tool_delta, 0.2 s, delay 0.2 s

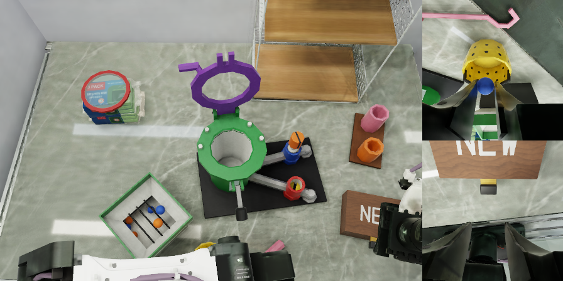R 345 761 110, 5 97 24, 98 0 -20, 44. L -9 779 75, 0 100 0, -76 0 -66, 21. Camera 869, -3 90 43, 100 3 0

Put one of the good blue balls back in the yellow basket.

R500500500500500500501 L497497520502500499498
